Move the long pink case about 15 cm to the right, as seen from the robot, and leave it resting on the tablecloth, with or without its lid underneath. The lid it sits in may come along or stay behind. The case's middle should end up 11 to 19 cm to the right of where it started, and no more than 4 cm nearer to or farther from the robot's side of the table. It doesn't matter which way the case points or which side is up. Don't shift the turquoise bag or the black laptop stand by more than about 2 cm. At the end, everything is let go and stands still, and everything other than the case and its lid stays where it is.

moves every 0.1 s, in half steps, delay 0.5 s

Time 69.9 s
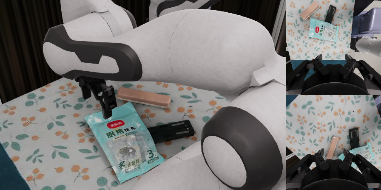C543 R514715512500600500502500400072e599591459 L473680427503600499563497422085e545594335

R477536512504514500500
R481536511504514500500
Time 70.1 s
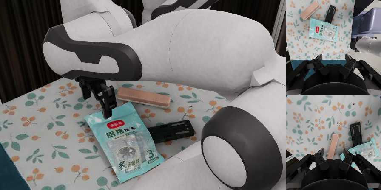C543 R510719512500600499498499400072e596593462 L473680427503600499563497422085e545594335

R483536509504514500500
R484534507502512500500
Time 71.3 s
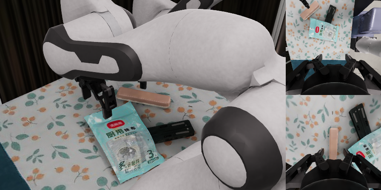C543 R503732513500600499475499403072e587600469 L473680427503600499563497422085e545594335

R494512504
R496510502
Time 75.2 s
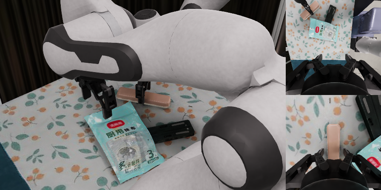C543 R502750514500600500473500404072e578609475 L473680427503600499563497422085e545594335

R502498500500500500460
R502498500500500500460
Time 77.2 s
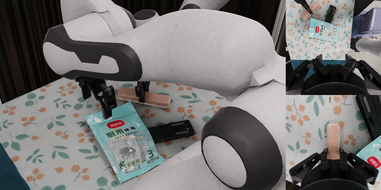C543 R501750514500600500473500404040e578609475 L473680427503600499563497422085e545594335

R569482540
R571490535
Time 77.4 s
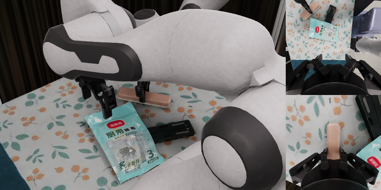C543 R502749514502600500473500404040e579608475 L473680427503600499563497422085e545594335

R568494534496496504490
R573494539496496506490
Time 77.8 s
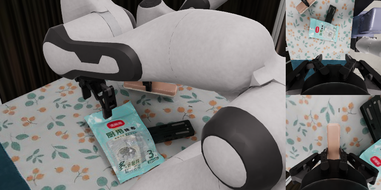C543 R511743524503600501472502404040e584605475 L473680427503600499563497422085e545594335

R544510525501496508490
R538516522501496508490
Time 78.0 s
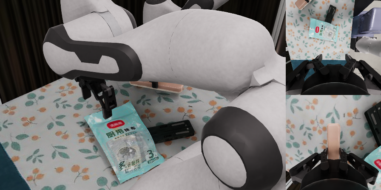C543 R515743527503600501472502404040e586604476 L473680427503600499563497422085e545594335

R531518520501498508490
R525518518501498508490
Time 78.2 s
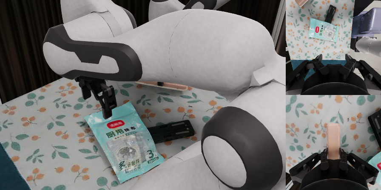C543 R521743531504600500472501404040e587604477 L473680427503600499563497422085e545594335

R519518517501496510490
R511516513501496510490
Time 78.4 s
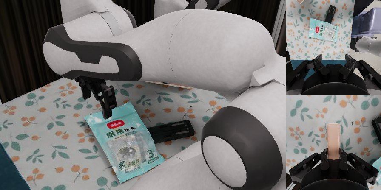C543 R524743533504600500472501404040e589603478 L473680427503600499563497422085e545594335

R505520508499496510490
R498522504499496508490
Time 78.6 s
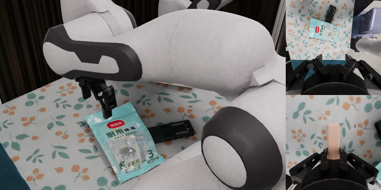C543 R527744535505600500472501404040e589603478 L473680427503600499563497422085e545594335

R496526502501498508490
R494528502501498510490
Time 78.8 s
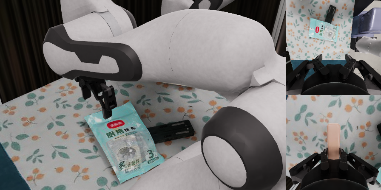C543 R530745536505600500472501404040e590603479 L473680427503600499563497422085e545594335

R494528504501498510490
R494522504501498508490
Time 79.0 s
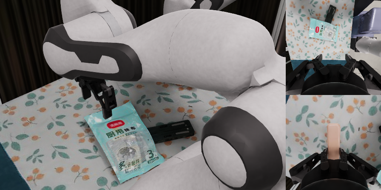C543 R531746537504600500472501404040e590604480 L473680427503600499563497422085e545594335

R494516504501498508490
R492510505501498508490
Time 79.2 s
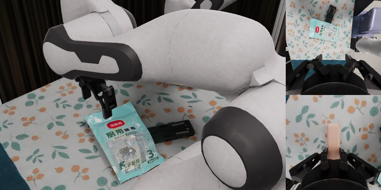C543 R532747537504600500472501404040e590604480 L473680427503600499563497422085e545594335

R492510505501498508490
R492510505501498508490
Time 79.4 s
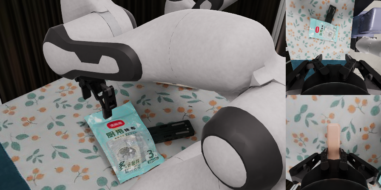C543 R531748537504600500472501404040e590605481 L473680427503600499563497422085e545594335

R492510505501498508490
R496508502500498506490
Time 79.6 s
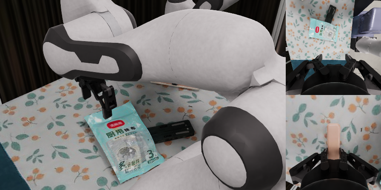C543 R532749537504600500472501404040e589605481 L473680427503600499563497422085e545594335

R498506500
R500504498
R502504498
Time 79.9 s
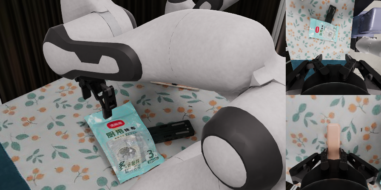C543 R531749537504600500472501404040e589605481 L473680427503600499563497422085e545594335

R502502498
R502502498
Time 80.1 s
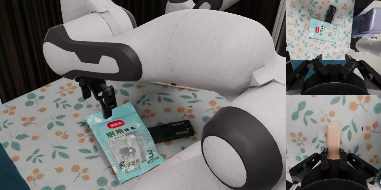C543 R531750538502600500473501404040e589606482 L473680427503600499563497422085e545594335

R502502496
hold
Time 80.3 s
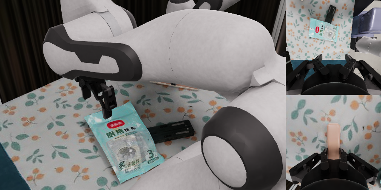C543 R531750538501600500473500404040e589606482 L473680427503600499563497422085e545594335

hold
hold
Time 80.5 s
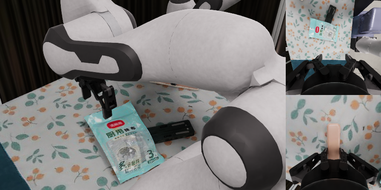C543 R531750538501600500473500404040e589606482 L473680427503600499563497422085e545594335

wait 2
R502500498500500500532
R502496498500500500532
R500462498500500500532
R498424500500500500524
R496376504500500502515
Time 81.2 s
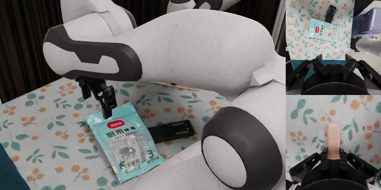C543 R531750538501600500473500404040e589606482 L473680427503600499563497422085e545594335

R498338502500500500506
R502360500
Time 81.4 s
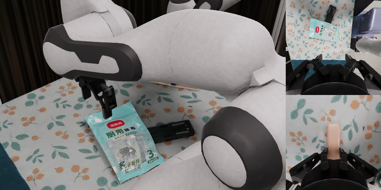C543 R531750537501600500473500404048e589606482 L473680427503600499563497422085e545594335

R504398496
R507444491
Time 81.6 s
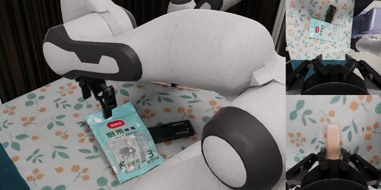C543 R531750537500600500473500404066e590605481 L473680427503600499563497422085e545594335

R509474489
R505488492
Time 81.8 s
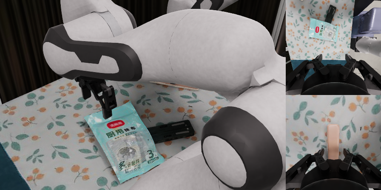C543 R530742538500600500473499404072e593602478 L473680427503600499563497422085e545594335

R502492498
R498492500
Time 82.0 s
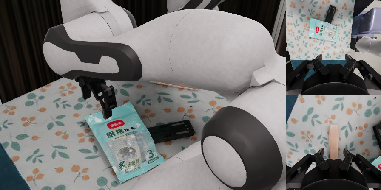C543 R530734539499600500473500404072e595599475 L473680427503600499563497422085e545594335

R498492502
R498494502
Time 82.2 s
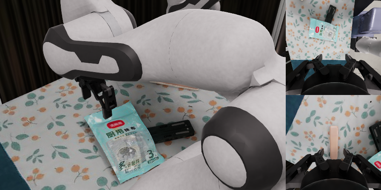C543 R530730538500600500473500404072e597597472 L473680427503600499563497422085e545594335

R498496502
hold
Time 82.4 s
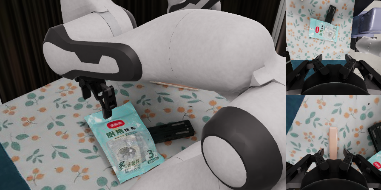C543 R531730537501600500473500404072e597597472 L473680427503600499563497422085e545594335

hold
hold
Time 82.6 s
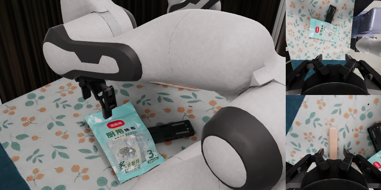C543 R531730537501600500473500404072e597597472 L473680427503600499563497422085e545594335

hold
hold
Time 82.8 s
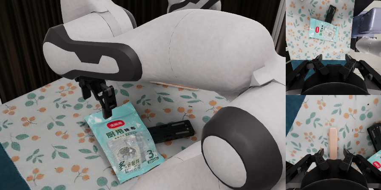C543 R531729537500600500473500404072e597596471 L473680427503600499563497422085e545594335

hold
hold
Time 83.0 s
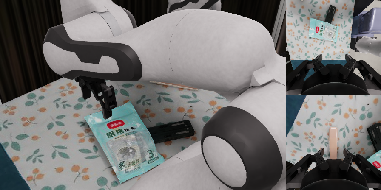C543 R531729537500600500473500404072e597596471 L473680427503600499563497422085e545594335

hold
hold
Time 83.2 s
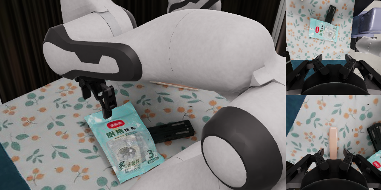C543 R531729537500600500473500404072e597596471 L473680427503600499563497422085e545594335

hold
hold
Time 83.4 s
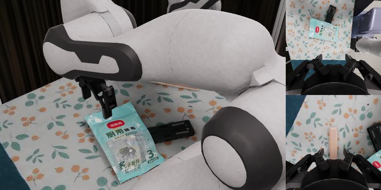C543 R531729537500600500473500404072e597596471 L473680427503600499563497422085e545594335

hold
hold
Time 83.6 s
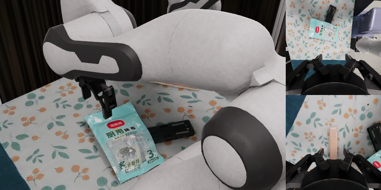C543 R531729537500600500473500404072e597596471 L473680427503600499563497422085e545594335

hold
hold
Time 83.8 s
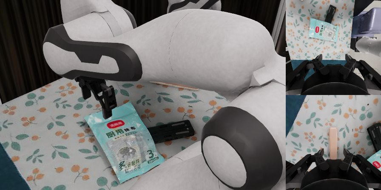C543 R531729537500600500473500404072e597596471 L473680427503600499563497422085e545594335

done
